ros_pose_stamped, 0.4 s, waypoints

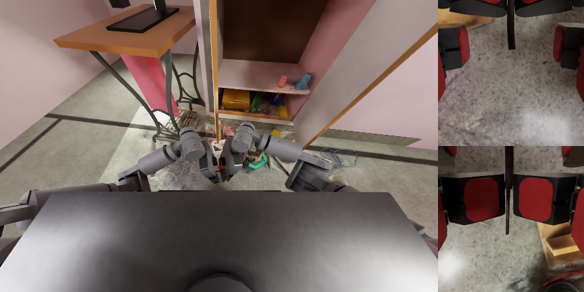R 444 -16 114, -3 21 -98, 99 17 0, 1. L 436 25 135, 3 -20 -98, -99 -12 -1, 106. Base. Camera 139 1 931, 54 0 -84, 0 -100 0
right_pose: {position: {x: 0.4441, y: -0.0165, z: 0.1140}, orientation: {x: -0.642, y: -0.759, z: -0.070, w: 0.079}}
right_gripper: {position: 0.0012}
left_pose: {position: {x: 0.4359, y: 0.0249, z: 0.1353}, orientation: {x: 0.743, y: -0.661, z: 0.081, w: 0.065}}
left_gripper: {position: 0.1060}
base: {forward: 0.0000, left: 0.0000, turn_left: 0.000}

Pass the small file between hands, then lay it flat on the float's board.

right_pose: {position: {x: 0.4442, y: -0.0163, z: 0.1141}, orientation: {x: -0.642, y: -0.759, z: -0.070, w: 0.079}}
right_gripper: {position: 0.0000}
left_pose: {position: {x: 0.4360, y: 0.0251, z: 0.1360}, orientation: {x: 0.743, y: -0.661, z: 0.081, w: 0.065}}
left_gripper: {position: 0.0645}
